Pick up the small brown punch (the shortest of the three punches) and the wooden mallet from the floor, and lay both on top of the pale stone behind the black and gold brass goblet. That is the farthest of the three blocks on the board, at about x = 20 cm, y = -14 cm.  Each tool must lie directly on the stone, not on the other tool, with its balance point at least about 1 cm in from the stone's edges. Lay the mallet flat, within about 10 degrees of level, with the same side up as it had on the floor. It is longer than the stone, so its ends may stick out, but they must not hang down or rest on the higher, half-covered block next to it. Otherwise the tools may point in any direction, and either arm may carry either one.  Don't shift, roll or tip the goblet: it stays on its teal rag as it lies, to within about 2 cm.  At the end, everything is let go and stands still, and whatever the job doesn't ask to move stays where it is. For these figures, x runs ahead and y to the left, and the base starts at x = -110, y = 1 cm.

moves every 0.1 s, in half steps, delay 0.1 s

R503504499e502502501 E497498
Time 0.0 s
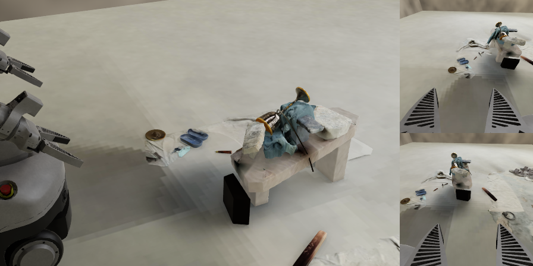C531 R414686535568564536547499412119e279637484 L354685655568563536546501411119e222634589 E500536

R514512494500504500500e506508505
R529524488503510499500e514516512
R542536484504514500500e521524520
R555550477504518500500e529532526
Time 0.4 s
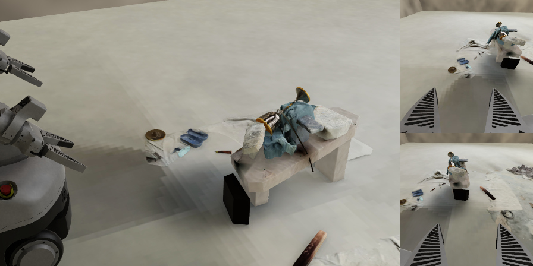C531 R418690533569564533544500410119e281639486 L354685655568563536546501411119e222634589 E500536

R566558473506522501500e537538533
R573568468508526502500e545540539
R578576466510530503500e551542545
R581584465513534505500e558542548
